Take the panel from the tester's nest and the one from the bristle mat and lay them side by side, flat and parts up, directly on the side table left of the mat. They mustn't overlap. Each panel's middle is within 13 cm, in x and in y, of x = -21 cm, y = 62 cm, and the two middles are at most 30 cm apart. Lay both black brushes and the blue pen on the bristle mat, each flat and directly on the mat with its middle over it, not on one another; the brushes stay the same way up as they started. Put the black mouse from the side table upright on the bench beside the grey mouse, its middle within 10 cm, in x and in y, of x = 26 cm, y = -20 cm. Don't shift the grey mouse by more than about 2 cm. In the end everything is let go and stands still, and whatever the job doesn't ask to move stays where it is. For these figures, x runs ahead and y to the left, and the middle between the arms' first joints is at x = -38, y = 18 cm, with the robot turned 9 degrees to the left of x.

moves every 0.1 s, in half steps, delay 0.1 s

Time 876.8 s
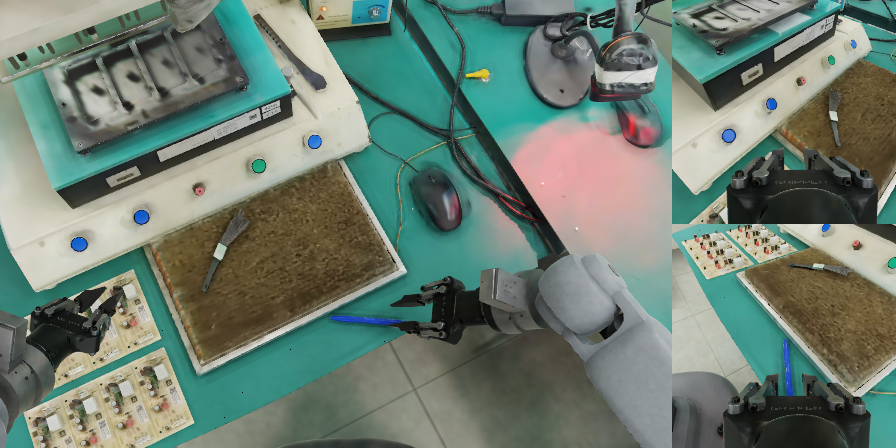C569 R527750310431571511514499599028e624686226 L430727315523572566594500466023e370602224

R482518501
R486512502500496500500
R490512502
R490510504
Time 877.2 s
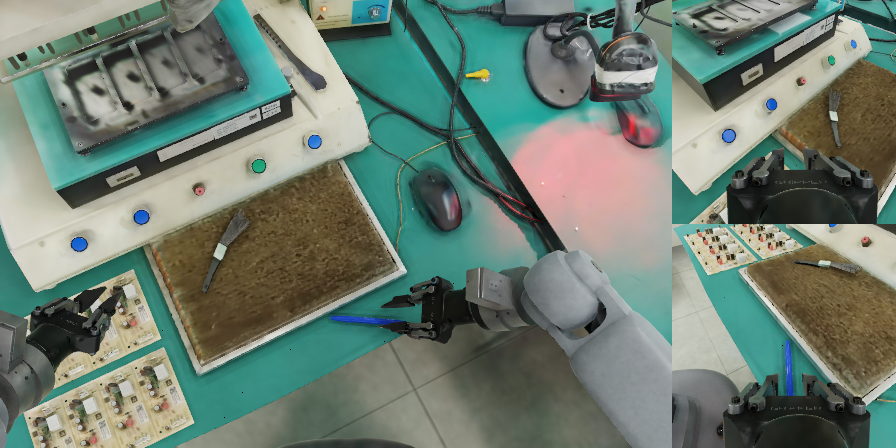C569 R524753310431572509511499599028e622688228 L430727315523572566594501466023e370602224

R490508502500498500500
R490508502
R492508501500496500500
R492508501
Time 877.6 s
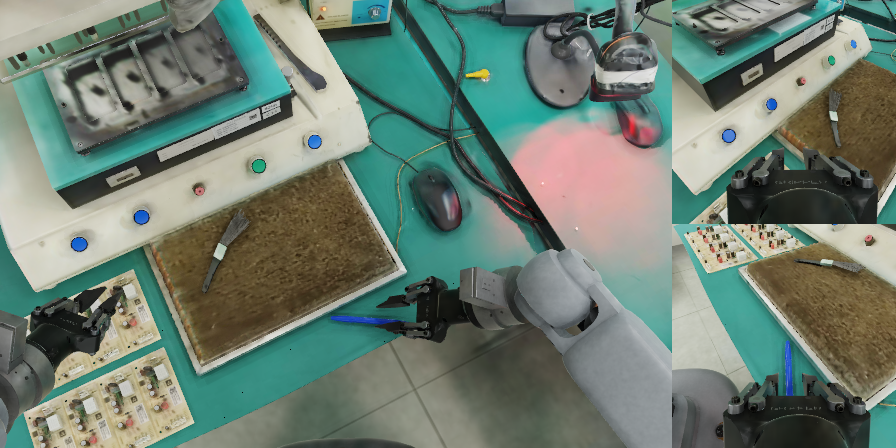C569 R522755310431572507510499600028e620689229 L430727315523572566594501466023e370602224

R496504503
hold
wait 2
R496512501
R492524499
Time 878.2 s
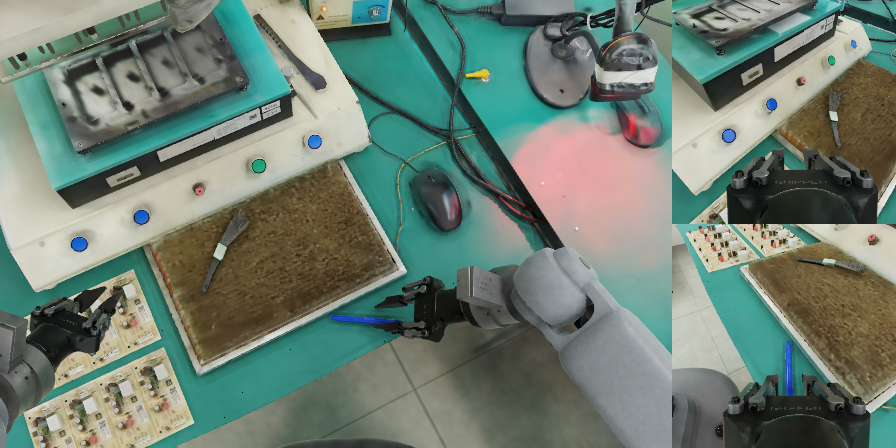C569 R521757310431572507509499600028e619690230 L430727315523572566594501466023e370602224

R490528500
R490524500
R494514501500500500472
R496504503500500500472
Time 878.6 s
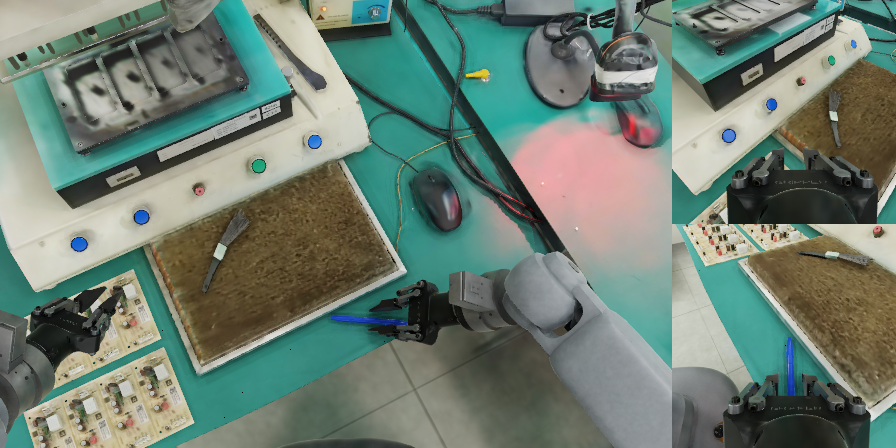C569 R520761310431572507509499600014e618691230 L430727315523572566594501466023e370602224

R498500502500500500482
R500500502500500500492
R500502500500500500492
R500500500500500500492
R500480500
R500460500
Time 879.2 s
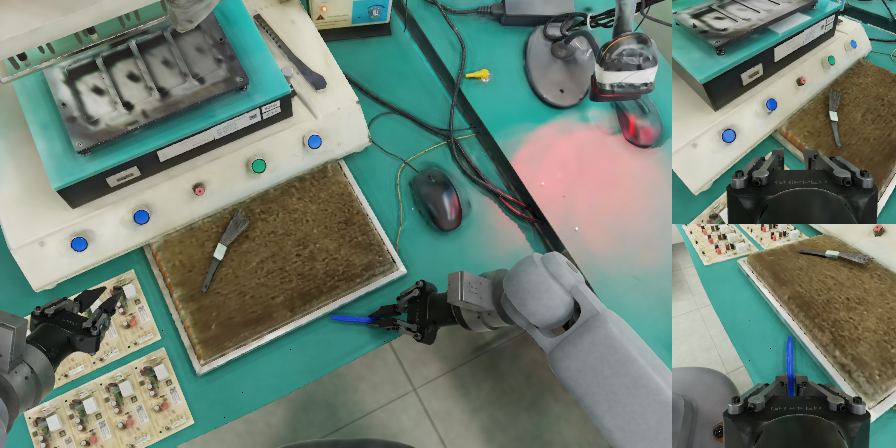C569 R520760310431572507509500600009e618691230 L430727315523572566594501466023e370602224

R500442502
R501436504
R501456504
R501482504
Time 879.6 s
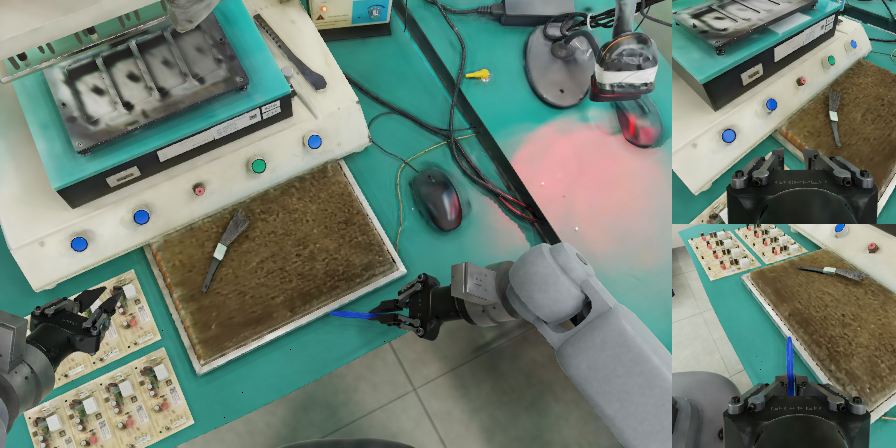C569 R519750311431572507509499600009e620690231 L430727315523572566594501466023e370602224

hold
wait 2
R488488504
R473478508
R446478519
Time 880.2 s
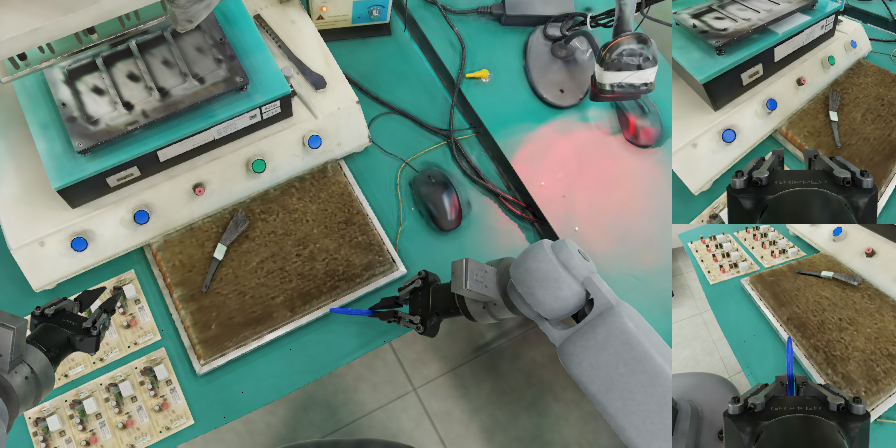C569 R516747312431572507510499600009e617691234 L430727315523572566594501466023e370602224

R433486523
R431490523
R433494523
R429496526500498500492
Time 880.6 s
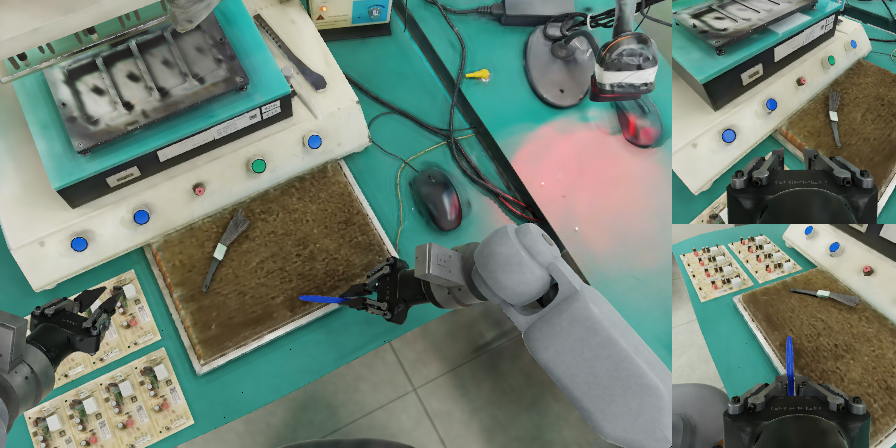C569 R505746316431572507509499600009e611695240 L430727315523572566594501466023e370602224

R427498526
R431502525
R437506522500498500492e438524528
R446508519e443520521
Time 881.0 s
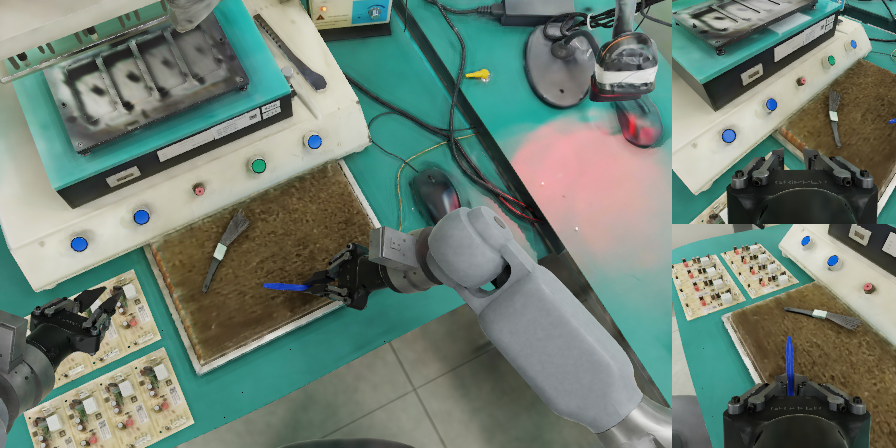C569 R490746321431572506508499600009e600699248 L430727315523572566594501466023e370602224

R456504515
R475506510
R487514506
R492522503
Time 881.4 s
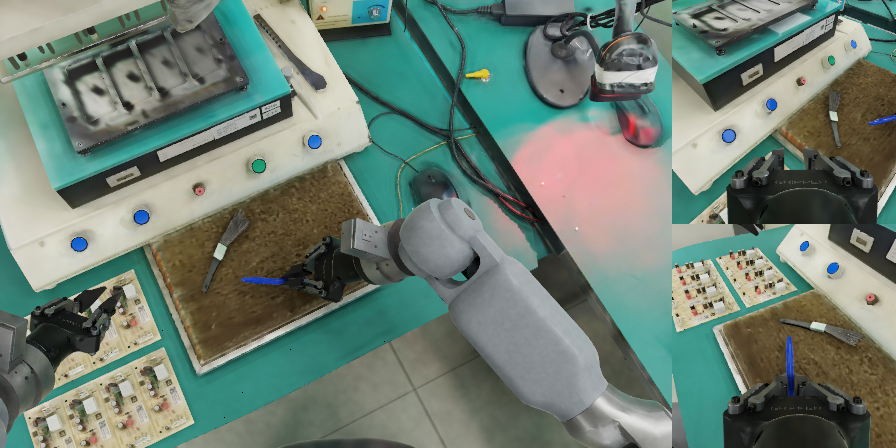C569 R486747323431572506508499600009e595701250 L430727315523572566594501466023e370602224

R492522503
R494518501
R496516499
R496514499e485506494
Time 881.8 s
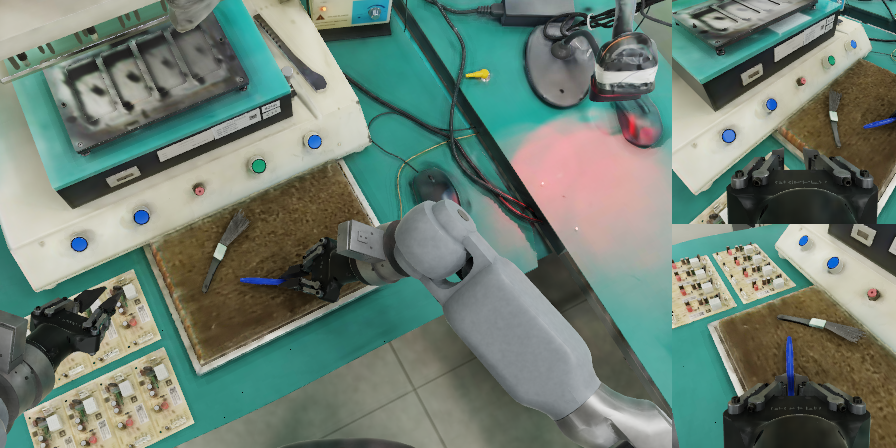C569 R485751323431572506508499600009e593702250 L430727315523572566594501466023e370602224

R494514499e485506494
R494512499
R498512500
R498508500500498500518
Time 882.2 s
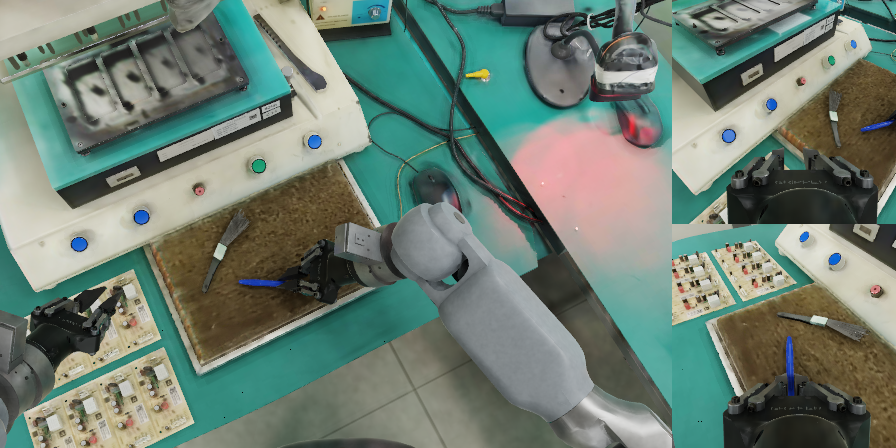C569 R484753323431572506508499600009e592702249 L430727315523572566594501466023e370602224

R498504500500498500518
R498502500500500500515
R498502500500500500505
hold
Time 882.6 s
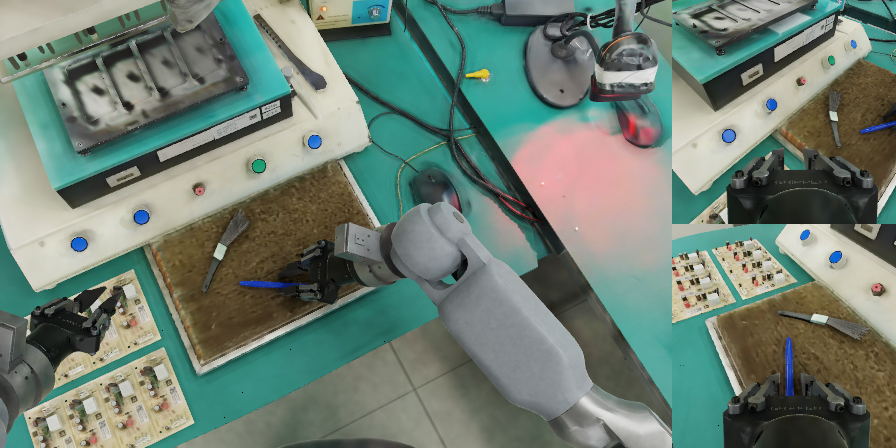C569 R484753323431572505507499600025e592702250 L430727315523572566594501466023e370602224

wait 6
R504476499
R510452500
R517446532503508504500
R521454557505516505500
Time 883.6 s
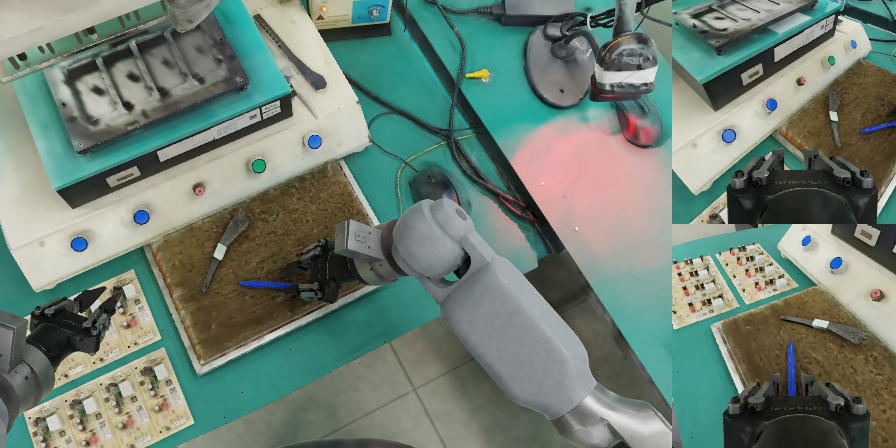C569 R486746326430571508510499599025e592702250 L430727315523572566594501466023e370602224

R525464565503520506500
R521472567503520508505
R518478574505522507505
R518484574503522508500e475508496
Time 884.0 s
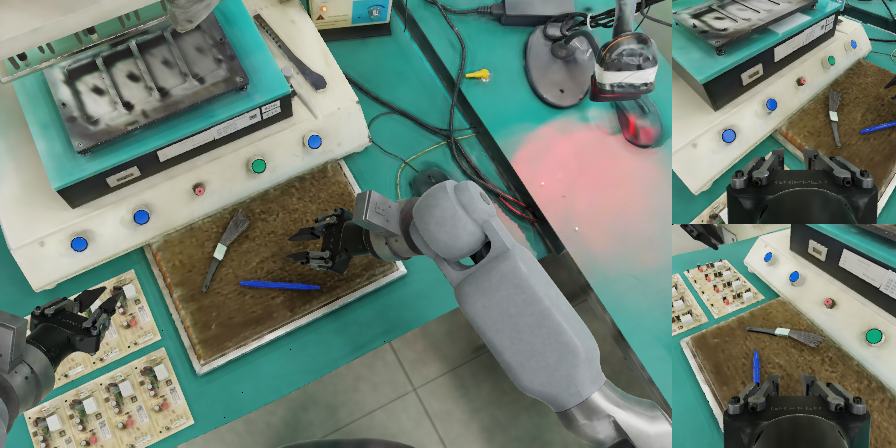C569 R490742338429568519523497597029e591702250 L430727315523572566594501466023e370602224

R511490545501514506500
R514494546503516506500
R516494560503520506500
R520490572503522508500
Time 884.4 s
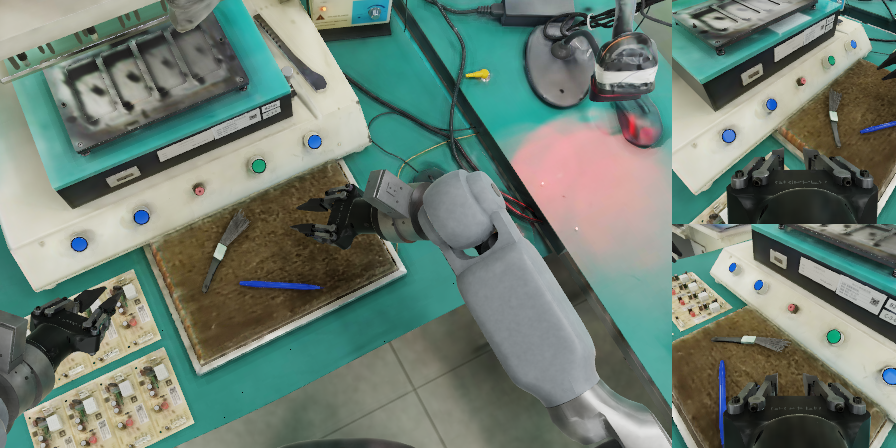C569 R493740351430564530536496593030e587703250 L430727315523572566594501466023e370602224

R514492546501514506500
R514492548501514506505
R514488563503520506505
R518486576505524507500e488498516
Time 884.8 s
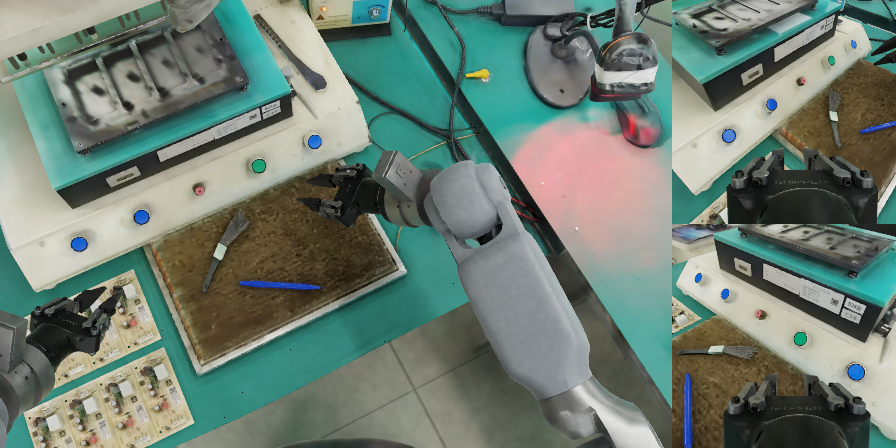C569 R495738361431562538546496589033e584704251 L430727315523572566594501466023e370602224

R512490547503514506500e502496514
R516496546501512504500
R518492562503518506500
R520488576503524508500
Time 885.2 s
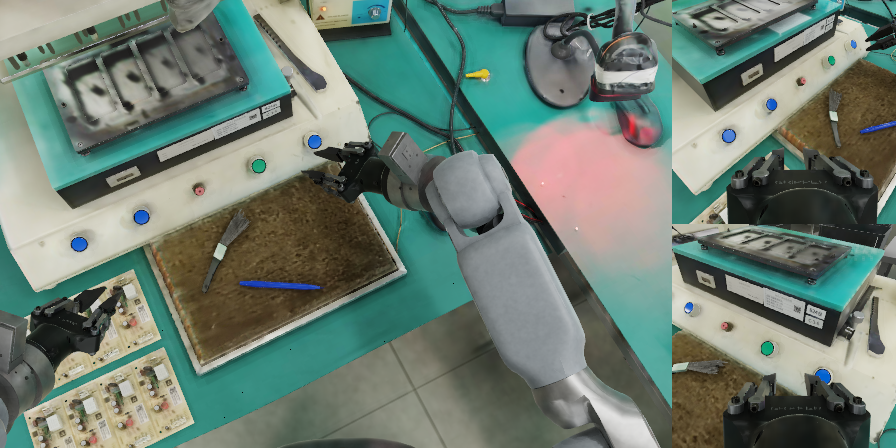C569 R498737372434558548556496583034e582703254 L430727315523572566594501466023e370602224

R512492547501514506500e499496516
R512492547501514506506e505492519
R520494562505518503506
R520492572505522505500
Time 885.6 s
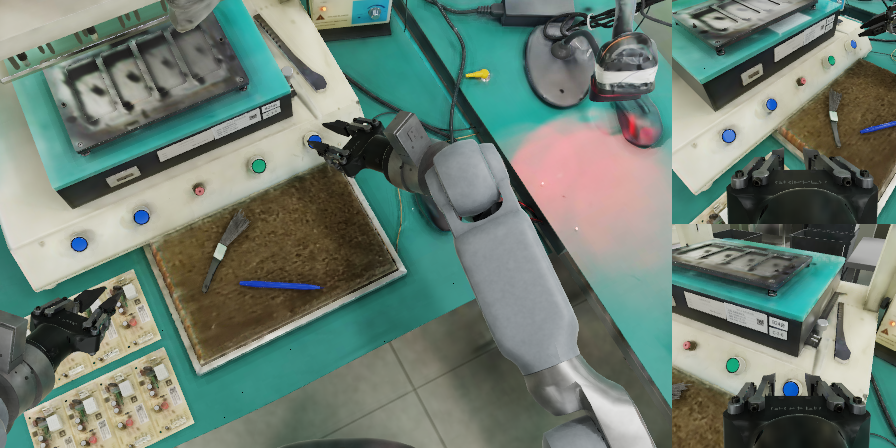C569 R501735383438554557566496575039e579703257 L430727315523572566594501466023e370602224

R512492547501514506500
R512494547501514506500e502490524
R514496559503518506500e505488530
R514500559503516504500
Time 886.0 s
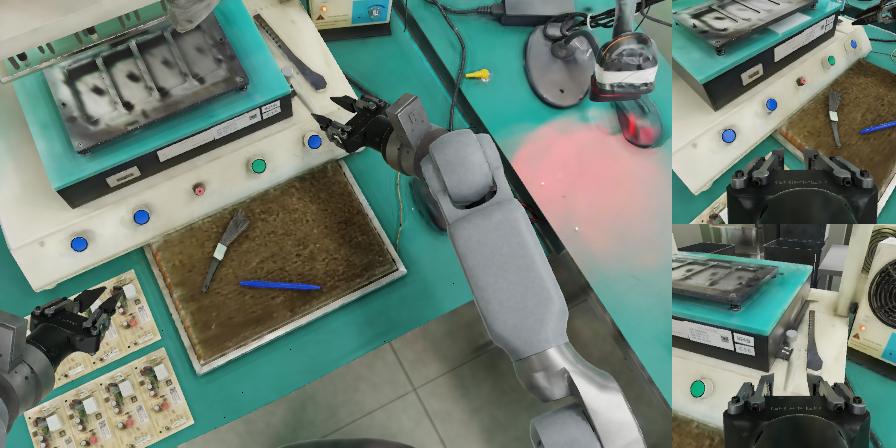C569 R503733395443550565575498566039e576702261 L430727315523572566594501466023e370602224

R509502545501512504500
R504500528501508504500
R502506522500506502500e515490518
R499512520500504502500e522488521
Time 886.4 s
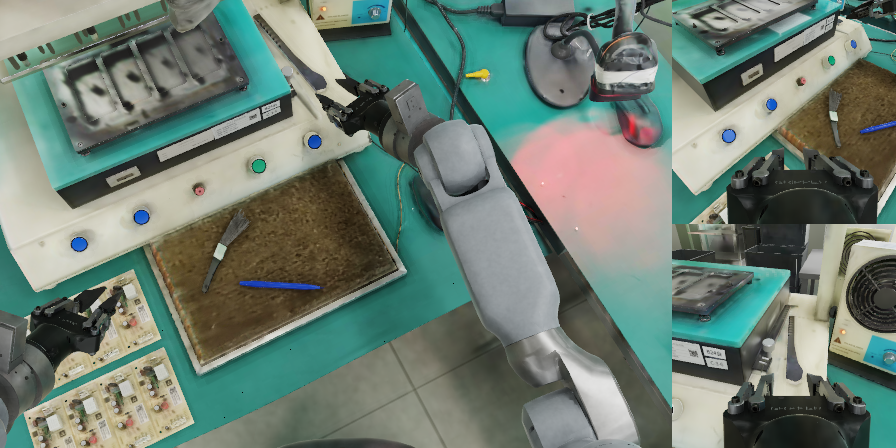C569 R504734401446548569579500561039e574701265 L430727315523572566594501466023e370602224

R501516518502502500500
R502514514500504500500
R498512511
R496506511e521488517
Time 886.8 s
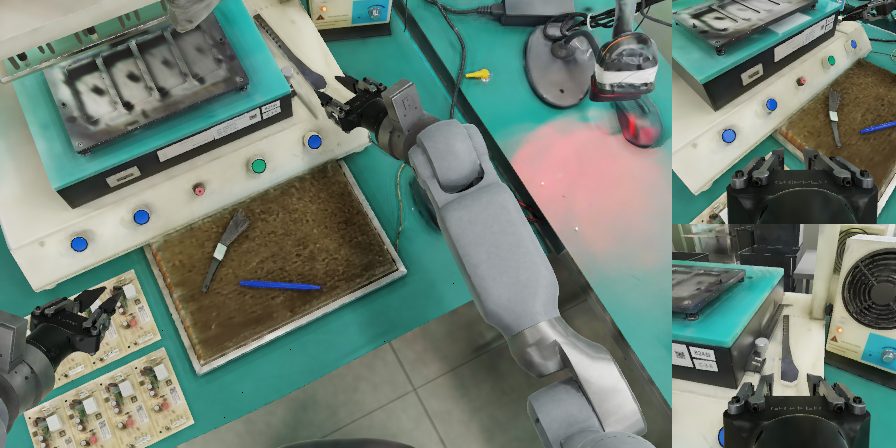C569 R503737404447548570580500560039e577699268 L430727315523572566594501466023e370602224

R500506510500502502500e528486520
R506510509502502498500
R504510510
R501504508
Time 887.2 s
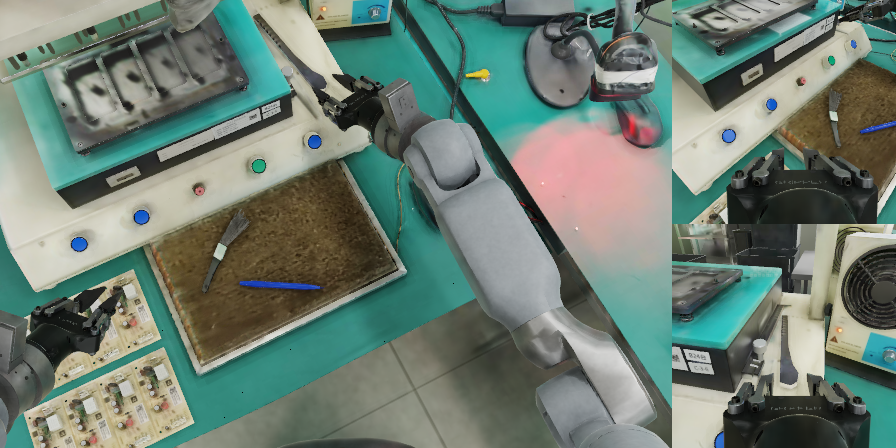C569 R503738405448548571581500559039e578698270 L430727315523572566594501466023e370602224

R499500504e514492510
Re515494508
R504500501
R507500503
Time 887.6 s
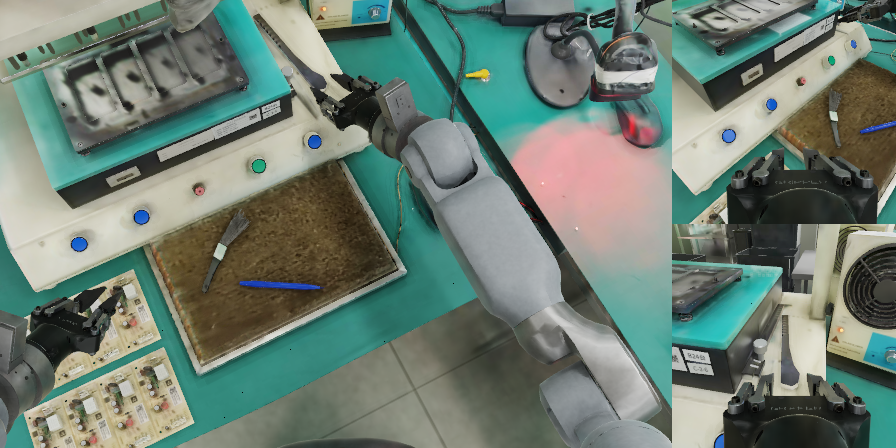C569 R502738406448547571581500559039e579697271 L430727315523572566594501466023e370602224

R505498503
R504500501
hold
hold
hold
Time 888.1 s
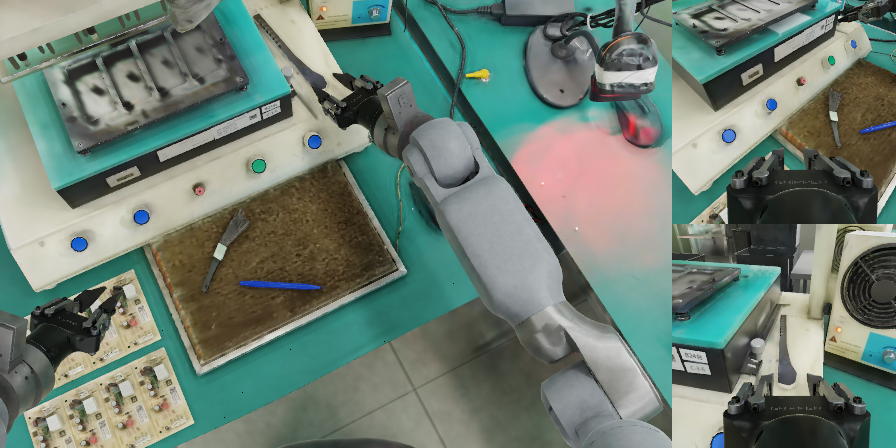C569 R503738406448548571581500559039e579697271 L430727315523572566594501466023e370602224

hold
R493508505500502500500
R485516510
R482520511
R486520512e500488522
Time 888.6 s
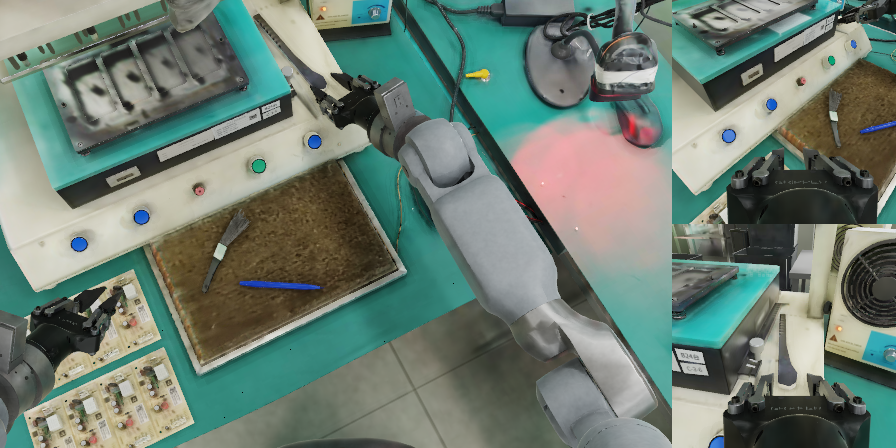C569 R501741408449547572581500558039e578696273 L430727315523572566594501466023e370602224

R493512509500502500460e507490517
R498508502500500498460
R500504500500500500472
R500502500500500500476
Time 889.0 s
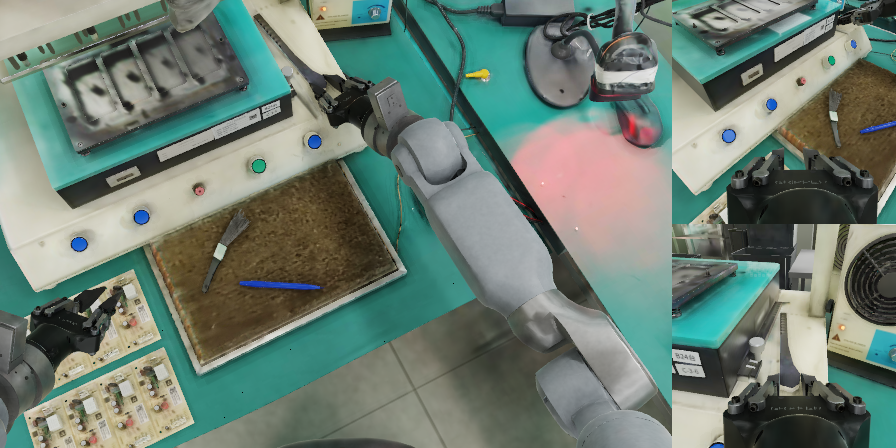C569 R500742409449547572582500558025e578695275 L430727315523572566594501466023e370602224

R500502498500500500476
R500504498500500500476
R501486496
R505470495
R513454492
